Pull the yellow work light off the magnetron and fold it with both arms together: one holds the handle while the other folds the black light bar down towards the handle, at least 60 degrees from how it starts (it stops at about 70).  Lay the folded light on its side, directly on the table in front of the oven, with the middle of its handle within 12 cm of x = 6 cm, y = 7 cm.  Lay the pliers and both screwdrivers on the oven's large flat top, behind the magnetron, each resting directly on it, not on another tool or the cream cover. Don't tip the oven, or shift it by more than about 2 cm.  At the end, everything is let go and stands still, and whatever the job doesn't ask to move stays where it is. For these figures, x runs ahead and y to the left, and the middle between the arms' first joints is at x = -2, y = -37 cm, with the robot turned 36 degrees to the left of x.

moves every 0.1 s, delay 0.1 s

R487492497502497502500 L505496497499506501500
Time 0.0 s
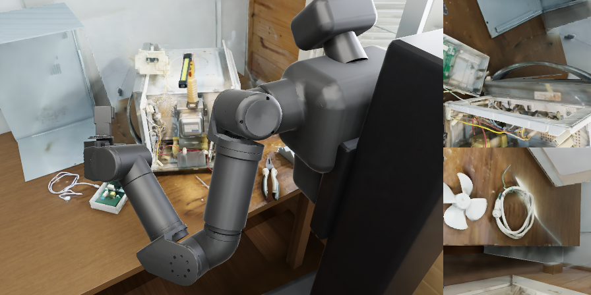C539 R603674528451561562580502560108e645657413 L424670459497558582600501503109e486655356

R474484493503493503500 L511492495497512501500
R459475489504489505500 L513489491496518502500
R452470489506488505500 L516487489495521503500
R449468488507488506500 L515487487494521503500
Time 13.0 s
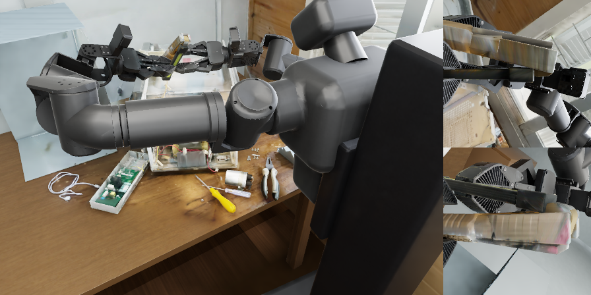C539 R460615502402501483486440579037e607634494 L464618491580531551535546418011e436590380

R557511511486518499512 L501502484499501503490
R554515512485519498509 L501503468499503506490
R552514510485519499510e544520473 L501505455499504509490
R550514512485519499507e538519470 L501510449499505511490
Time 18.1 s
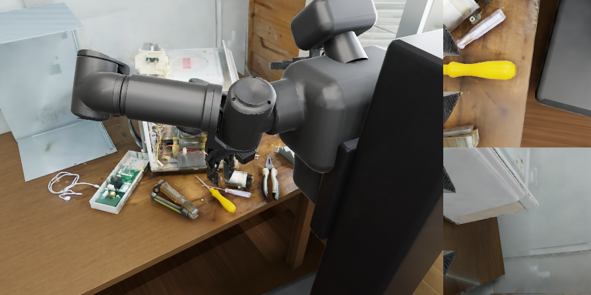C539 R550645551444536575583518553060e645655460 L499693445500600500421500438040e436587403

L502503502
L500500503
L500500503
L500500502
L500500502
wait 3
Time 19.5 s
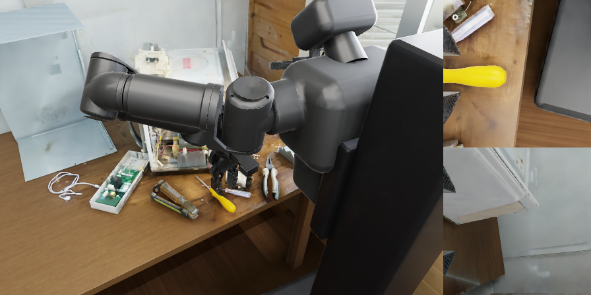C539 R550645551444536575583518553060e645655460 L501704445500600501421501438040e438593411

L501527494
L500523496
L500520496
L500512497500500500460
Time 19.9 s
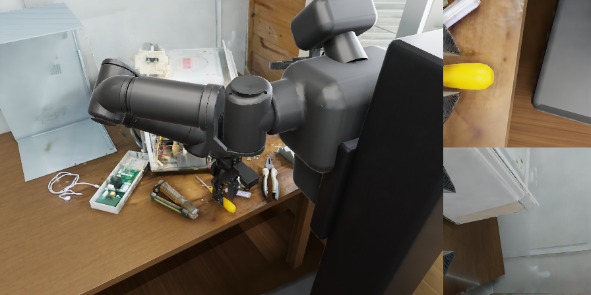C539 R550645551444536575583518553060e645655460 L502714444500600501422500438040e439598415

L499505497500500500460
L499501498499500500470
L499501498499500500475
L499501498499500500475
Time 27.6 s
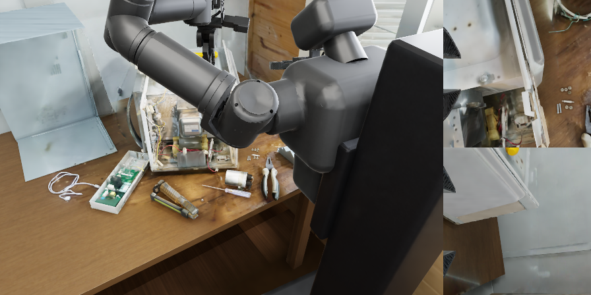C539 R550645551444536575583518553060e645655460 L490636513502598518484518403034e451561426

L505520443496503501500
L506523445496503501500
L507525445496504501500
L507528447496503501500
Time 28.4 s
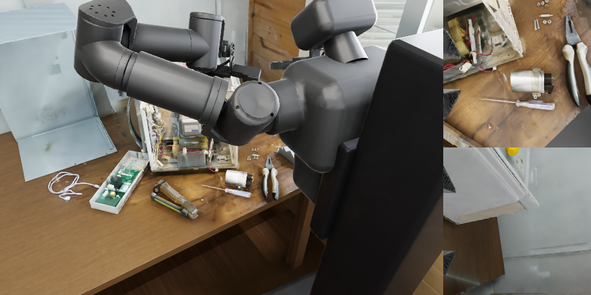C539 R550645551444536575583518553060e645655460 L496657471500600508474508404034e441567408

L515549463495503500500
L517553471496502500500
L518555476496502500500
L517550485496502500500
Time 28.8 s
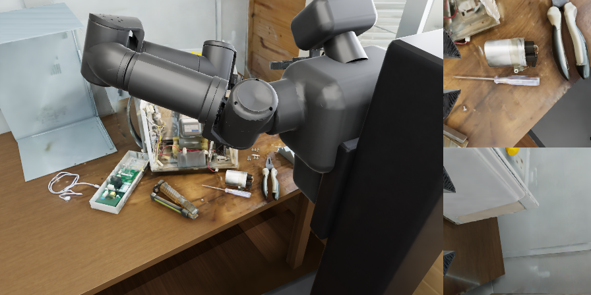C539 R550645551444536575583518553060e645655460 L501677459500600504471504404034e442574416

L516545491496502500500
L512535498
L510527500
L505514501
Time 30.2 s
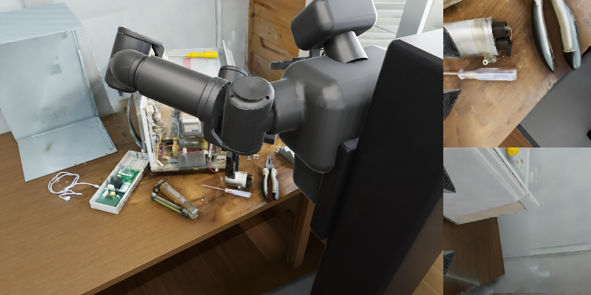C539 R550645551444536575583518553060e645655460 L508696457500600501469501405034e447587431

L494530495
L494530495
L496527494
L498525494
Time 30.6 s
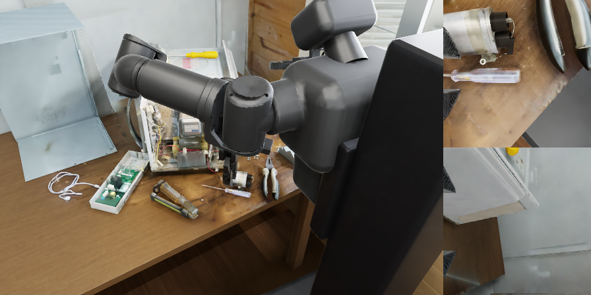C539 R550645551444536575583518553060e645655460 L506707458500600501469501405034e448592432

L499520495
L499517494
L499514494
L499512493
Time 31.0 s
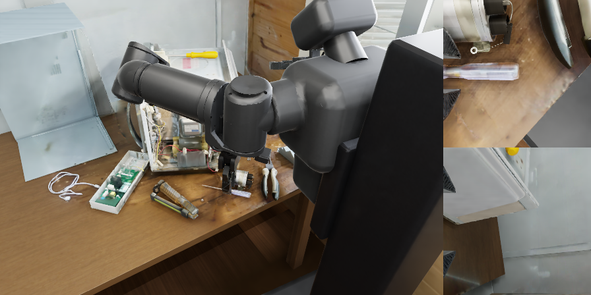C539 R550645551444536575583518553060e645655460 L505714457500600500469500405034e449596433

L499507495500501500466
L500503496500501500466
L501501497499501500475
L501501498499500500485
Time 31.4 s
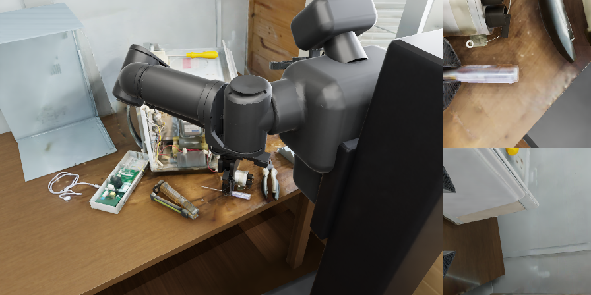C539 R550645551444536575583518553060e645655460 L505717456500600501468501405017e449598433

L500501498499500500485
L500501498499500500485
L500488498
L500475498
L500465502
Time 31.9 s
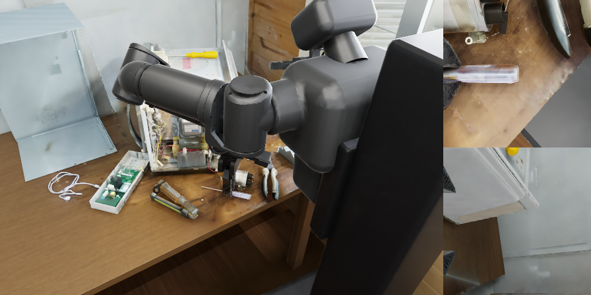C539 R550645551444536575583518553060e645655460 L505714454499600499468499405017e448596433

L500462504
L500469504
L500477503
L500488501
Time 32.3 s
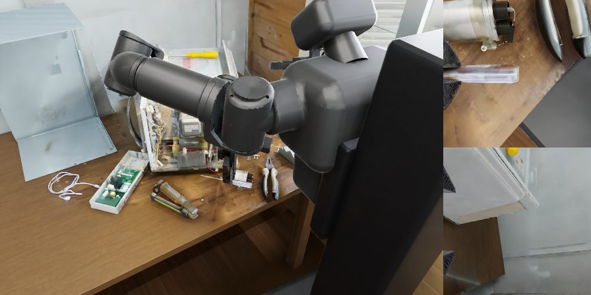C539 R550645551444536575583518553060e645655460 L505702455500600499468499405017e446588430

L500495502
hold
hold
L496482502501499500490
L492466503502498500490
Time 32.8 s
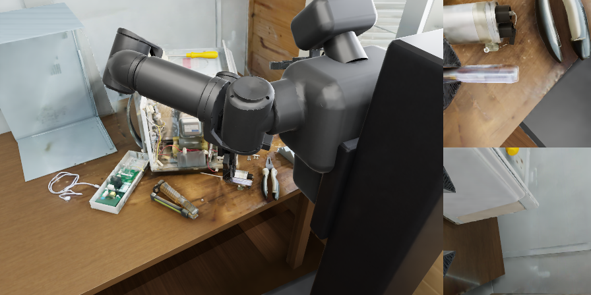C539 R550645551444536575583518553060e645655460 L505699455499600499468499405017e445585428

L490450508503498499490
L488443509503498499490
L489438513505498500490
L490437514504499500490
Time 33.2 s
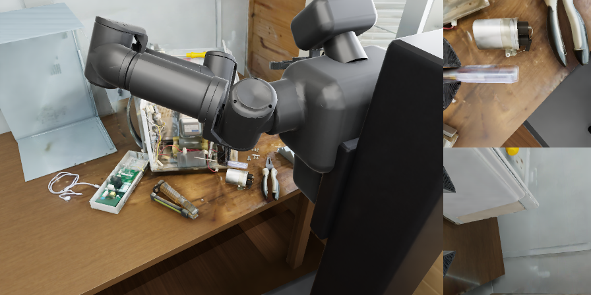C539 R550645551444536575583518553060e645655460 L501679456500600501471501404017e442575416

L493438519504499500490
L494439523504498500490
L497442531504499500490
L498445538504499500490
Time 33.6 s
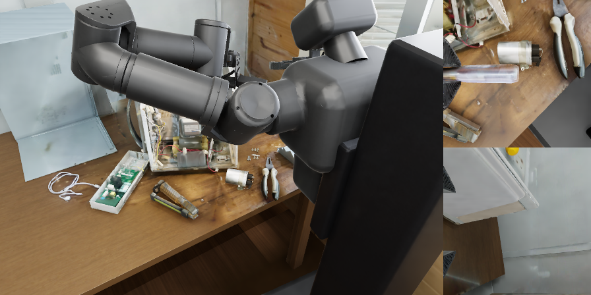C539 R550645551444536575583518553060e645655460 L498656462500600503473503404017e441566406

L500453545503498500490
L501459550503498500490
L501467554503498500490
L500473557503498499490
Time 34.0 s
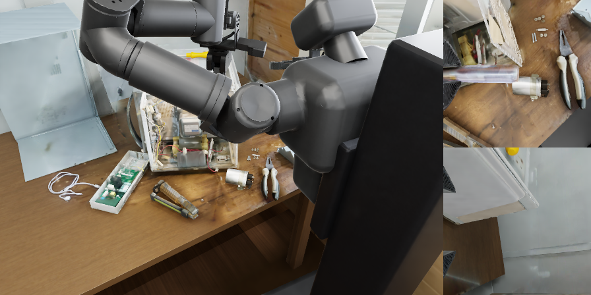C539 R550645551444536575583518553060e645655460 L498637480500600507475507403017e446558411

L499480558502498499490
L497484560502497499490
L495489560503497499490
L492492561503497499490
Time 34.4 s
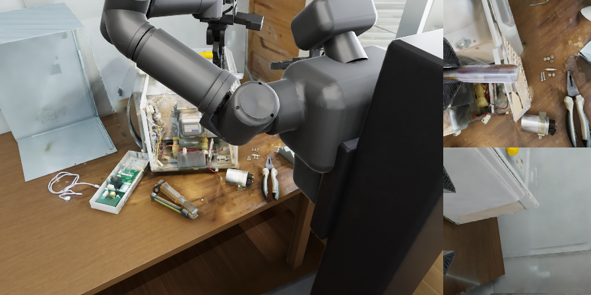C539 R550645551444536575583518553060e645655460 L497629504501599511478511403017e453556424

L489496560503497499490
L488499560503496499490
L484503558503495499490
L481506558504495499490
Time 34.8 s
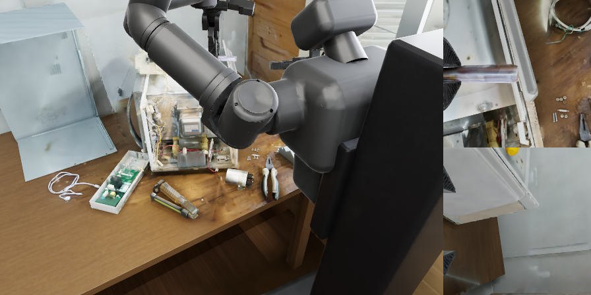C539 R550645551444536575583518553060e645655460 L493628529502599516483516403017e462560438

L476512554504495499490
L473516552504495499490
L472522542504495499490
L473526532504495499490
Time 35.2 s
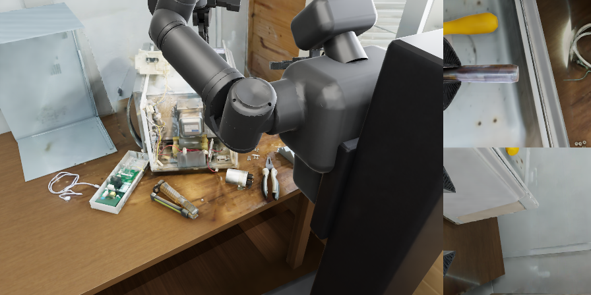C539 R550645551444536575583518553060e645655460 L483632551501598522489522403017e471569451

L480527519502496499490
L486526510
L493520504501499500490
L496516502e496510500
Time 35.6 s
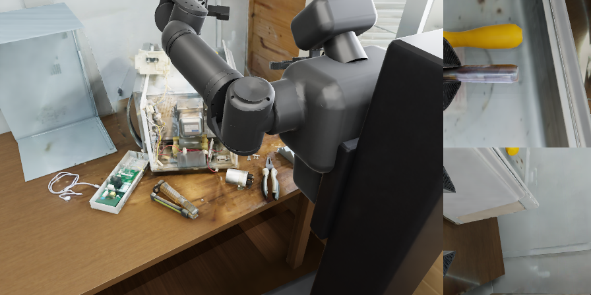C539 R550645551444536575583518553060e645655460 L476641558501597525494525403017e476578456

L498509499500500500514
L502504499500500499509
L500500500500500500507
hold
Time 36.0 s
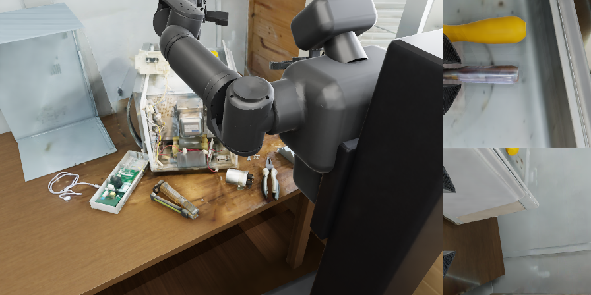C539 R550645551444536575583518553060e645655460 L475645558501597526494526404024e475581456

hold
hold
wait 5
L503487495500501500500
L505474489500502500500
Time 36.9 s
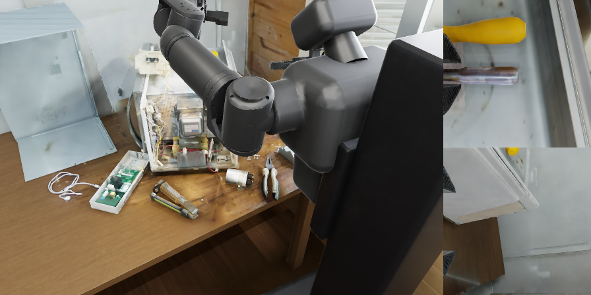C539 R550645551444536575583518553060e645655460 L475644558501597525493525403024e474579455

L515463479500507501500
L526461470500512503500
L536469464500515503500
L540477461501516503500
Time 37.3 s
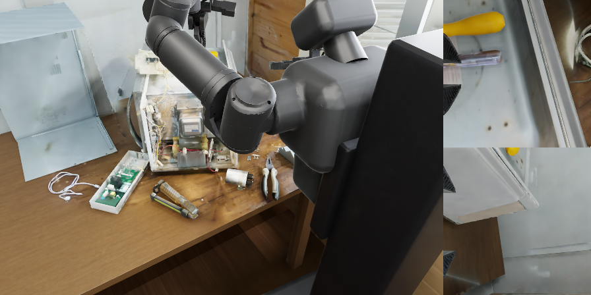C539 R550645551444536575583518553060e645655460 L483632548502597524481524405024e467570448

L542487458500516503506
L543491458500515504506
L542498457500515504511
L542501457500515503508
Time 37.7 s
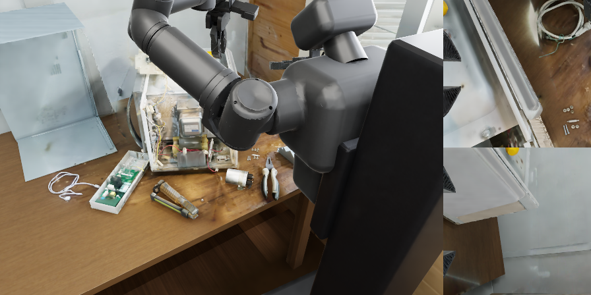C539 R550645551444536575583518553060e645655460 L500628531502597523460522411029e461563439

L540507457500514503511
L541510457500514503508
L539516457500514503511
L537519458500514503508
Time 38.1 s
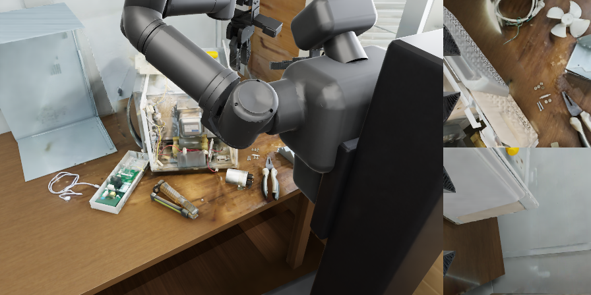C539 R550645551444536575583518553060e645655460 L517631514503597523442520421041e459559435

L534525458500515503511
L533528460500515503508
L530535460499516504511
L528541461499517504508
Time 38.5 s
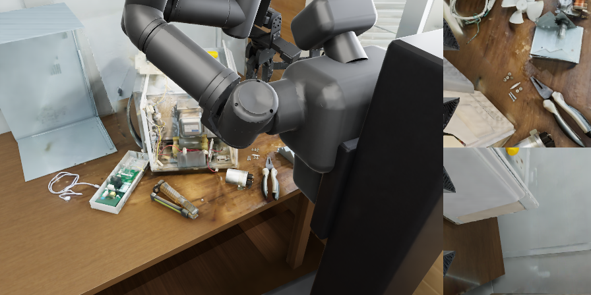C539 R550645551444536575583518553060e645655460 L531641498504597523425518436052e460559435

L523546464498518504509
L519549466498518505506
L514554470498520505500
L511557473498521505500
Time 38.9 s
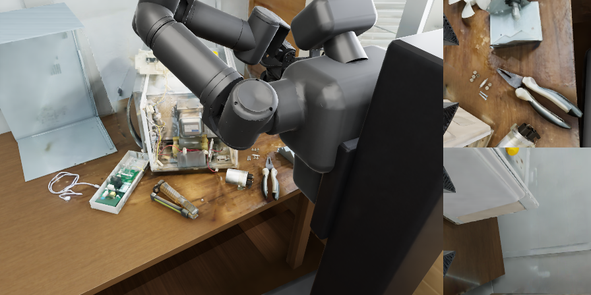C539 R550645551444536575583518553060e645655460 L540659485503598522410513458062e465562442

L504559477497522506500
L502559480497523506500e514529522
L497553488498520505500e509531518
L496548490498517504500
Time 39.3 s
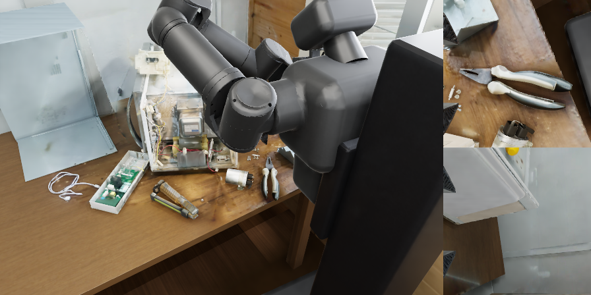C539 R550645551444536575583518553060e645655460 L543681478503598520401505490062e471570451

L495536494498513504500
L495528496498511504500
L497515499500506502500e496518502
L498506499e491516498
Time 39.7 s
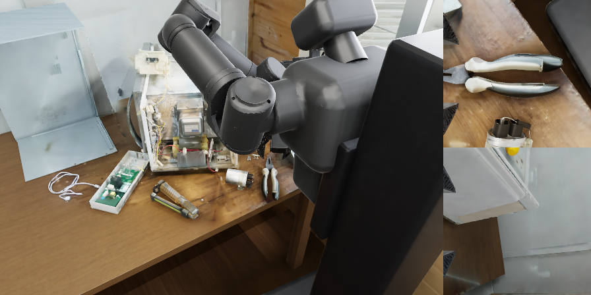C539 R550645551444536575583518553060e645655460 L542695476501598518400499509062e476576455

L501501498
hold
hold
hold
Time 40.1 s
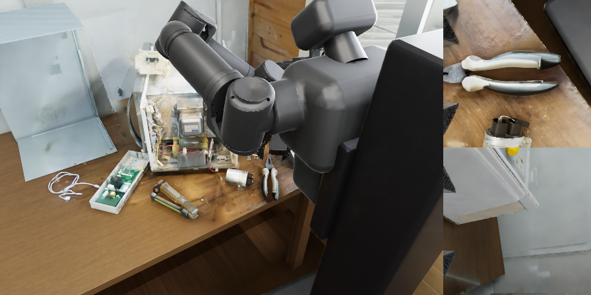C539 R550645551444536575583518553060e645655460 L542696475501598518400500510062e474581455

L500514499
L499527498
L498533496e496535501
L498532496e493538498
L501530496
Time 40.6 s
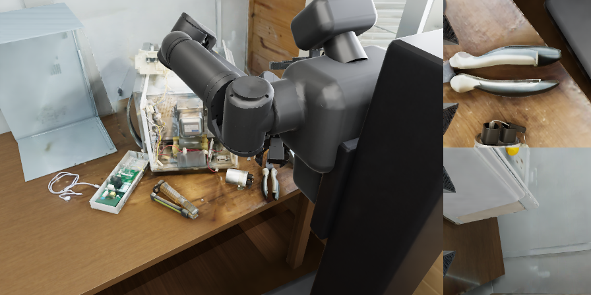C539 R550645551444536575583518553060e645655460 L541705476501598519401499510062e474588456

L501527497
L500523498e498526497
L499520498e494527494
L501512497499499499460
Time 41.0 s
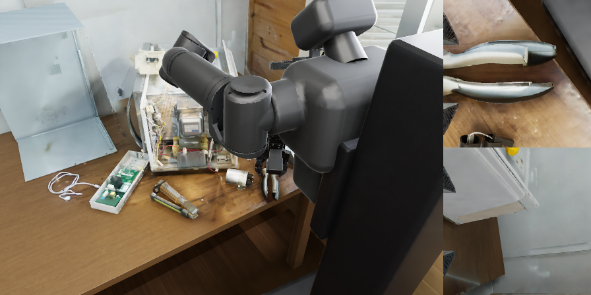C539 R550645551444536575583518553060e645655460 L541715475501598519401499510062e473598456

L501504499499499499460
L500500500500499500460
L500500501500499500460
L500500501500500500460
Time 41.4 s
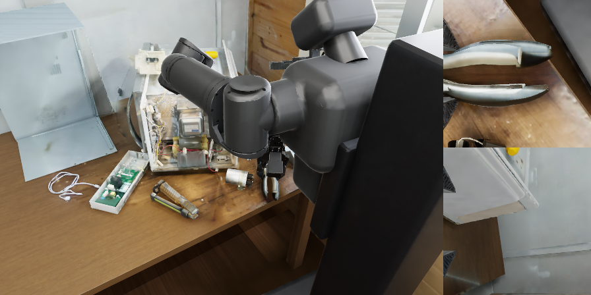C539 R550645551444536575583518553060e645655460 L542717475501598518400500509050e472602455

L500500501500500500460
L500488501
L500475501
L501465502
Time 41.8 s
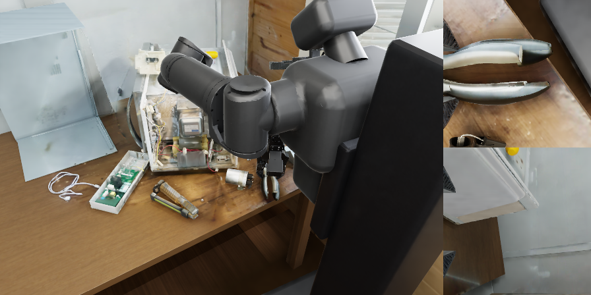C539 R550645551444536575583518553060e645655460 L541714474501599517400499509050e472601454

L502461502e486486492
L502468502e487492492
L503476501
L502487500
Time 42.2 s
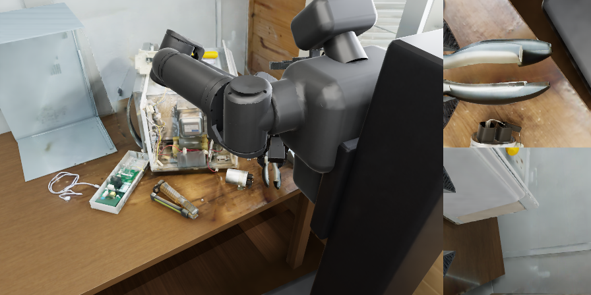C539 R550645551444536575583518553060e645655460 L541702475501598517400499509050e467596452

L501494501
L501498500
hold
hold
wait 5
